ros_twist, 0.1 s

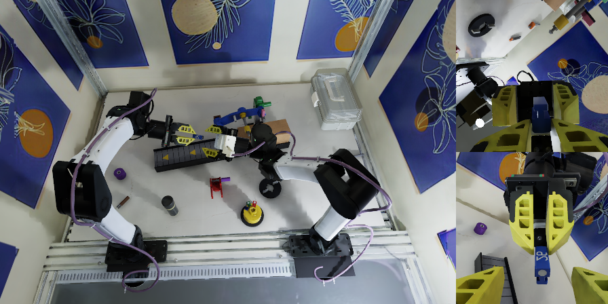R 286 52 247, 27 96 0, 77 -22 60, 50. L 303 99 249, -2 -94 -34, 77 -23 60, 12. Camera -196 -23 941, 53 1 -85, -3 -100 -3

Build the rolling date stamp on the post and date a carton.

right_twist: {linear: {x: -0.003, y: 0.000, z: 0.001}, angular: {x: 0.00, y: 0.00, z: 0.00}}
right_gripper: {position: 0.050}
left_twist: {linear: {x: 0.000, y: 0.000, z: 0.000}, angular: {x: 0.00, y: 0.00, z: 0.00}}
left_gripper: {position: 0.000}
